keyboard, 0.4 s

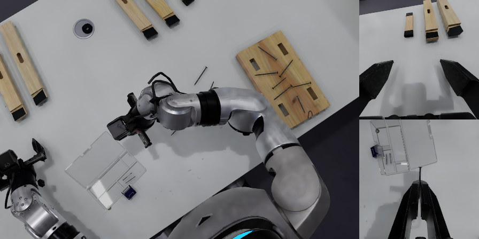R -118 706 97, -45 86 -24, -54 -4 84, 2. L -392 741 55, -48 53 70, 85 10 51, 85. Camera 773, 0 98 18, 100 0 0

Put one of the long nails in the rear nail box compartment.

R> a24 s44 i2 q6 j2 x2
